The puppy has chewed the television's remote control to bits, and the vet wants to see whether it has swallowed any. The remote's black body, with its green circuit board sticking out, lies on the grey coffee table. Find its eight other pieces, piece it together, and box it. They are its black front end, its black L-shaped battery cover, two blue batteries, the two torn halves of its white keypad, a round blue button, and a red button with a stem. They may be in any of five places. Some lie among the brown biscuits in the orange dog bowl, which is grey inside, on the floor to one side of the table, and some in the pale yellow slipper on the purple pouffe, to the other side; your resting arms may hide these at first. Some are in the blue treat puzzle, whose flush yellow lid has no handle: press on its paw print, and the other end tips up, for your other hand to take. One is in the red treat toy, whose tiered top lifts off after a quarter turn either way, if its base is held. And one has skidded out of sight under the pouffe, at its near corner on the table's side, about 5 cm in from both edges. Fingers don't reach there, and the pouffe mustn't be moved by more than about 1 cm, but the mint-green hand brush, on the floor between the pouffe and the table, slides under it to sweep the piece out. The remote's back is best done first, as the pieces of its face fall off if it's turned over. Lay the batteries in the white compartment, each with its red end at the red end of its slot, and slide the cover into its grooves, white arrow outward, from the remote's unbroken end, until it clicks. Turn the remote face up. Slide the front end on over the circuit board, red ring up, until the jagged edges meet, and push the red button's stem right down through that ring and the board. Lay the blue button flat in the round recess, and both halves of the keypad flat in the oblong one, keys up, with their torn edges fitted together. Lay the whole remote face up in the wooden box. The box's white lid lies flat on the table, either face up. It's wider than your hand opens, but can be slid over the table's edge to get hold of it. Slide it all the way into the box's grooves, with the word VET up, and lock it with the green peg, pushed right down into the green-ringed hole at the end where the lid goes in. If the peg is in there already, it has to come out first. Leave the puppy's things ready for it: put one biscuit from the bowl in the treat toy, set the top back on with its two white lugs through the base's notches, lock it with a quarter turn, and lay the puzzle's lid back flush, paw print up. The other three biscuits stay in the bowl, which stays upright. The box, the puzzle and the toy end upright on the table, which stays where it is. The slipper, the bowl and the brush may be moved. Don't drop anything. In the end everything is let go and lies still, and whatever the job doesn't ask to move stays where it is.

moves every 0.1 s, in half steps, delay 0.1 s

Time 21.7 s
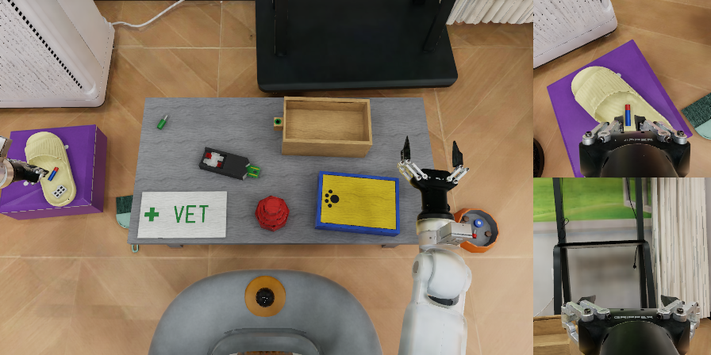C570 R596688342509498600599504491102e566689180 L348750343498592538593516467018e377644236

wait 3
L497518503
L497532506
L500534508
L500520506
L498516504
